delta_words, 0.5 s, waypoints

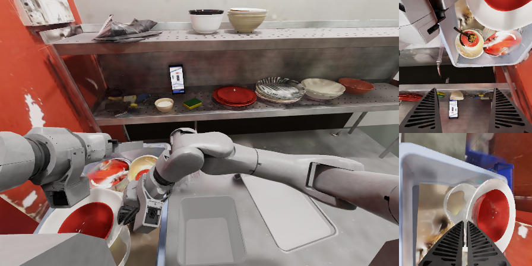R -232 511 215, -60 79 -8, -78 -61 -11, 7. L -236 323 345, 3 62 78, -100 3 1, 119. Base. Head 0 39. Camera 852, 0 63 78, 100 0 0

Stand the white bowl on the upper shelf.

R right 12 up 6 away 8 tipnear 1 cw 4 close 7 L right 0 B500500500
